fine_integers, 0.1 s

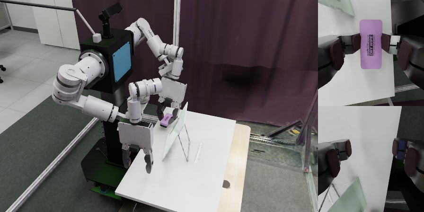R 361 -437 105, 1 0 -100, -100 -1 -1, 101. L 350 20 66, -10 -20 -97, -99 15 7, 45. Camera 787 -1302 1131, -28 78 -56, 94 34 0
36117,-43705,10507,-22299,22098,-110,10100,35046,1972,6555,19207,-22071,1258,4535

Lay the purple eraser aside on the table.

36100,-43719,10513,-22277,22129,-112,10100,37458,5613,6329,20559,-21379,1243,4446
